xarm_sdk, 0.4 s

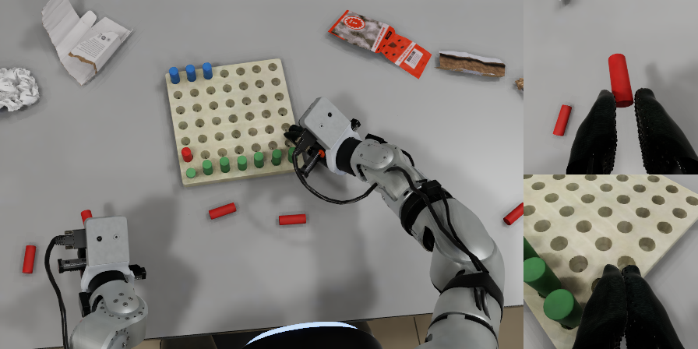R 401 -61 23, 59 63 -50, 74 -68 1, 0. L 262 231 74, 79 29 -55, 10 -93 -36, 13. Camera 7 31 963, 34 -4 -94, -11 -99 0
right.set_servo_cartesian([401.1, -61.0, 23.2, 178.6, -60.1, 48.6])
right.set_gripper_position(0)
left.set_servo_cartesian([262.4, 230.8, 73.7, -146.8, -49.2, -20.5])
left.set_gripper_position(140)

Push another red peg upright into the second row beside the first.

right.set_servo_cartesian([397.3, -61.8, 17.5, 179.9, -58.4, 47.6])
left.set_servo_cartesian([276.2, 218.9, 81.4, -134.2, -42.3, -46.2])
left.set_gripper_position(0)
